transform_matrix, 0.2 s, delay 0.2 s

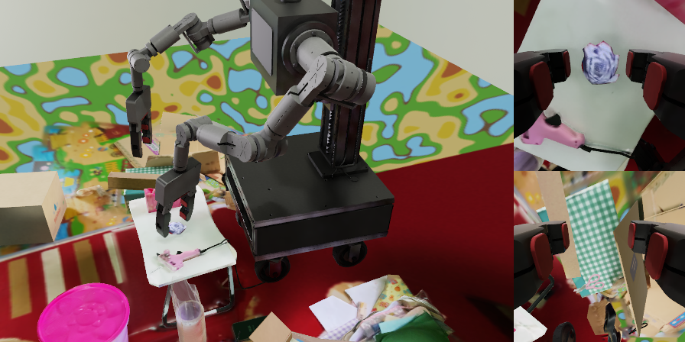R 590 -555 271, 6 -4 -100, -43 -90 1, 106. L 511 6 248, 13 -19 -97, -82 -57 0, 102. Base. Camera 561 1419 1435, -21 -80 -56, -97 26 0
right matrix: 0.902 -0.428 0.059 0.590 -0.426 -0.904 -0.036 -0.555 0.069 0.007 -0.998 0.271; gripper: 0.106
left matrix: 0.552 -0.823 0.134 0.511 -0.800 -0.568 -0.192 0.006 0.234 -0.001 -0.972 0.248; gripper: 0.102
base: 0.000 0.000 0.000

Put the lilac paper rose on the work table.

right matrix: 0.902 -0.427 0.061 0.591 -0.425 -0.904 -0.036 -0.554 0.070 0.006 -0.998 0.271
left matrix: 0.550 -0.825 0.132 0.508 -0.800 -0.565 -0.203 -0.001 0.242 0.006 -0.970 0.255; gripper: 0.106
